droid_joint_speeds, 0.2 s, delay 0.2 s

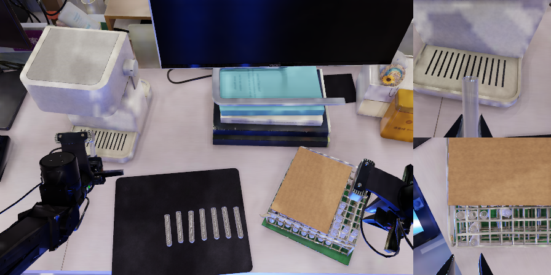R joints -9 84 74 -70 -26 -71, 290 -268 162, 17 41 -90, 90 -43 -2, 17. L joints -2 90 44 16 -4 -3, 441 292 102, 84 2 -55, 5 -100 3, 10. Camera 3 -1 866, 54 4 -84, 2 -100 -4

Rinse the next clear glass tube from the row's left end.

[0.00, 0.00, 0.00, 0.00, 0.00, 0.00, 0.79, 0.13, 0.55, -0.03, 1.16, 0.21, 0.06, 0.94]
